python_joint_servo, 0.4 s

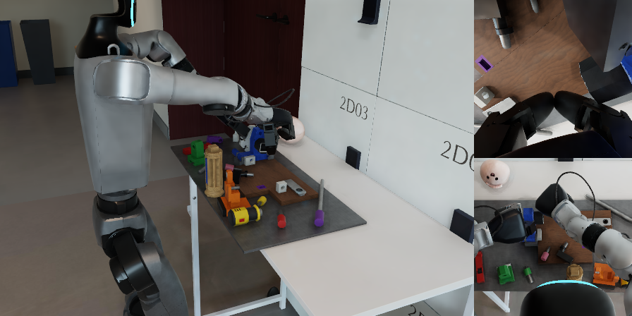R joints -81 -9 102 48 -5 13 5, 389 25 66, 5 -24 -97, 56 81 -17, 0, tips -13 83 122, -12 91 121, -50 44 58. L joints -79 55 -127 14 39 15 55, 355 140 83, 59 2 -81, 1 -100 -2, 9, tips 6 76 120, 9 92 126, 46 41 54. Camera -90 -920 514, 34 85 -40, 93 -37 1
right.servo_j([-1.408, -0.159, 1.788, 0.835, -0.094, 0.222, 0.080])
right.gripper.move(0.000)
right.move_thumb(-0.013, 0.083, 0.122)
right.move_index(-0.012, 0.091, 0.121)
right.move_middle(-0.050, 0.044, 0.058)
left.servo_j([-1.386, 0.956, -2.222, 0.236, 0.687, 0.260, 0.957])
left.gripper.move(0.009)
left.move_thumb(0.006, 0.076, 0.120)
left.move_index(0.009, 0.092, 0.126)
left.move_middle(0.046, 0.041, 0.054)

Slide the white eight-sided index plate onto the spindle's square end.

right.servo_j([-1.408, -0.159, 1.788, 0.835, -0.094, 0.225, 0.079])
right.move_thumb(-0.013, 0.084, 0.122)
left.servo_j([-1.275, 0.947, -2.220, 0.180, 0.790, 0.568, 0.951])
left.gripper.move(0.000)
